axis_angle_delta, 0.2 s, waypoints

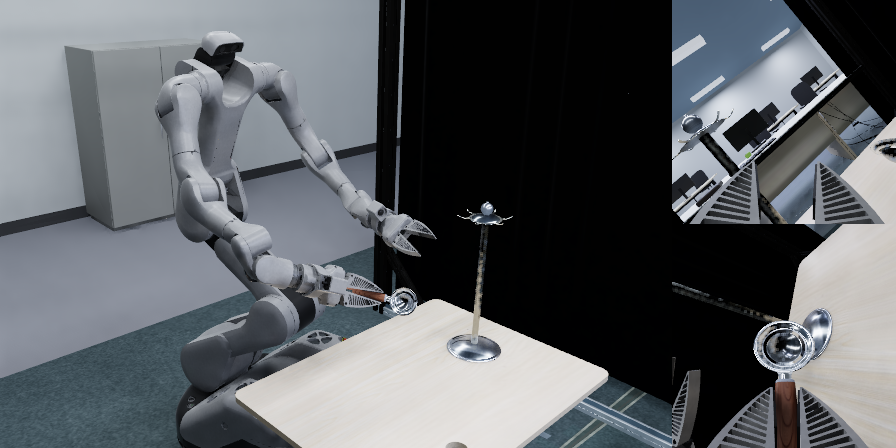R 492 -167 191, 50 77 -40, 6 -49 -87, 21. L 538 15 288, 86 -50 3, -37 -67 -64, 54. Base. Camera 1266 -1551 970, -51 79 -34, 84 54 0

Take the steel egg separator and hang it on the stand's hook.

right position: 0.3 1.2 1.0; rotation: 0.98 0.09 -0.19 2.4; gripper: 0.0
left position: -0.8 0.0 -0.3; rotation: 0.61 -0.65 -0.46 3.9; gripper: 5.5
base: 0.0 0.0 0.0
